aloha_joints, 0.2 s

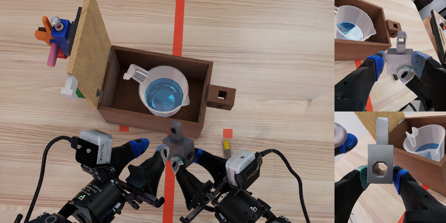R joints -4 46 -58 98 52 6 23, 218 -16 163, 65 74 -18, 59 -64 -49, 26. L joints 2 -52 59 125 -70 23 -11, 223 25 208, 72 -58 -37, -32 -75 58, 35. Camera 128 1 819, 24 1 -97, 6 -100 0
[0.031, -0.911, 1.025, 2.174, -1.222, 0.399, -0.196, 0.37, -0.069, 0.803, -1.004, 1.714, 0.908, 0.101, 0.408, 0.27]

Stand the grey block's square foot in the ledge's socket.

[0.029, -0.907, 1.022, 2.170, -1.219, 0.398, -0.188, 0.36, -0.068, 0.800, -1.005, 1.712, 0.905, 0.106, 0.410, 0.00]
